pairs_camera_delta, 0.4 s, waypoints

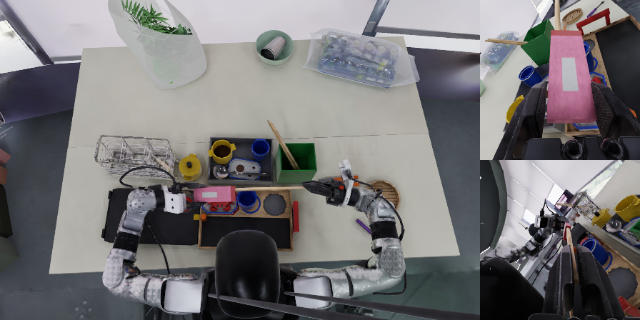R 175 69 963, -97 -23 6, 13 -30 95, 4. L -100 95 997, 93 -9 36, 5 99 12, 40. Camera 1103, 0 -37 -93

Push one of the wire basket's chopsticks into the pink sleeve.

R: position x=-13 y=+0 z=+7 rotation rx=-0.2 ry=-1.9 rz=+0.1 grip=-4 | L: position x=+0 y=+0 z=+0 rotation rx=+0.1 ry=+0.1 rz=-0.1 grip=-40
